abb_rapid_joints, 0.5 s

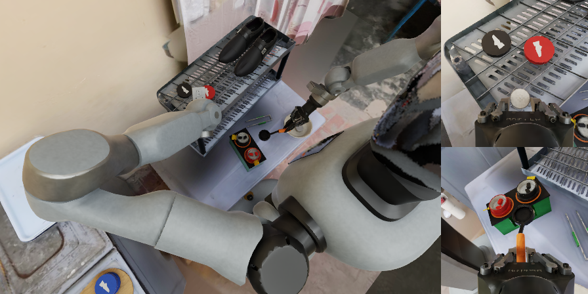R joints 22 13 -116 104 58 -1 -31, 240 -245 147, 4 66 -75, 83 -44 -35, 17. L joints 137 56 -74 -115 -131 13 -38, 476 63 288, 45 -20 -87, -52 -85 -7, 38. Camera 88 256 1091, 27 -21 -94, -62 -79 0
T_ROB_R: MoveAbsJ [21.7,12.8,-115.7,103.8,58.5,-0.8,-30.9], vmax, fine, tool0;
T_ROB_R: g_MoveTo 17.1;
T_ROB_L: MoveAbsJ [136.8,56.1,-73.8,-115.5,-130.8,13.1,-37.9], vmax, fine, tool0;
T_ROB_L: g_MoveTo 37.8;

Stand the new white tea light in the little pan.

T_ROB_R: g_MoveTo 0.0;
T_ROB_L: MoveAbsJ [118.1,55.8,-78.0,-127.3,-137.3,27.0,-31.8], vmax, fine, tool0;
T_ROB_L: g_MoveTo 26.8;
